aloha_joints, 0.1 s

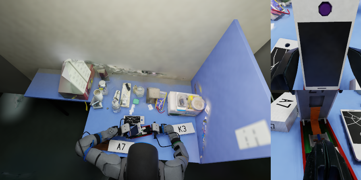R joints -33 -28 38 35 27 -22 70, 239 -22 50, -6 95 -29, 100 7 0, 0. L joints -49 80 -85 -17 -55 -17 -20, 223 47 98, 24 -89 -38, -96 -26 2, 64. Camera 6 42 1026, 50 2 -87, 8 -100 2
[-0.858, 1.388, -1.480, -0.292, -0.964, -0.294, -0.351, 0.78, -0.574, -0.492, 0.663, 0.606, 0.469, -0.393, 1.213, 0.00]

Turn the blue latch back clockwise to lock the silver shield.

[-0.913, 1.395, -1.471, -0.359, -0.973, -0.192, -0.311, 0.64, -0.574, -0.492, 0.663, 0.606, 0.469, -0.393, 1.214, 0.00]
